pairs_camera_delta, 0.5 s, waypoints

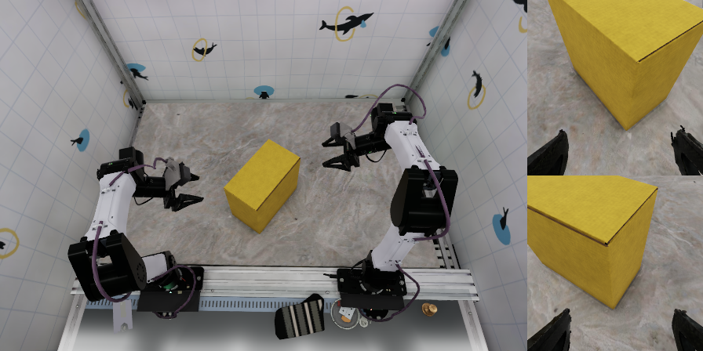R 191 -65 883, -85 20 49, 9 -86 50, 70. L -194 38 840, 85 6 52, 25 83 -50, 69. Camera 946, -3 -50 -87

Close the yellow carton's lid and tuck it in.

done
